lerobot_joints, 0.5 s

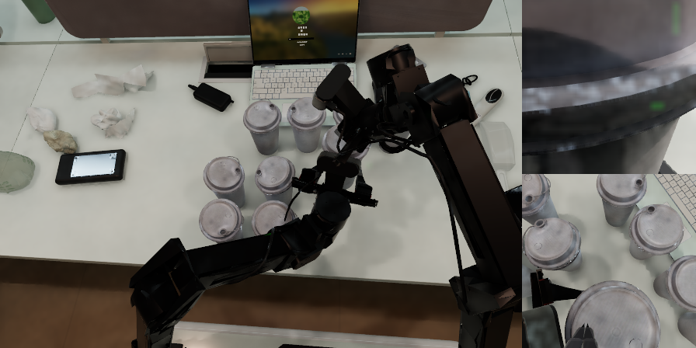R joints 26 114 136 -79 -19 -26, 395 -58 299, 31 51 -80, 84 -54 -2, 0. L joints -55 113 69 27 -38 -9, 401 -69 159, 94 -26 -24, -27 -96 -2, 67. Camera -14 -17 930, 45 14 -88, 8 -99 -11
{"right_j1.pos": 26.2, "right_j2.pos": 113.7, "right_j3.pos": 136.4, "right_j4.pos": -79.4, "right_j5.pos": -19.1, "right_j6.pos": -26.2, "right_grip.pos": 0, "left_j1.pos": -54.7, "left_j2.pos": 112.6, "left_j3.pos": 69.2, "left_j4.pos": 27.5, "left_j5.pos": -37.6, "left_j6.pos": -8.6, "left_grip.pos": 76}

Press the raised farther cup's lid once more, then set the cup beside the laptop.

{"right_j1.pos": 29.8, "right_j2.pos": 110.3, "right_j3.pos": 138.1, "right_j4.pos": -75.3, "right_j5.pos": -11.8, "right_j6.pos": -12.7, "right_grip.pos": 0, "left_j1.pos": -44.9, "left_j2.pos": 101.1, "left_j3.pos": 64.9, "left_j4.pos": 22.9, "left_j5.pos": -3.9, "left_j6.pos": 0.1, "left_grip.pos": 57}
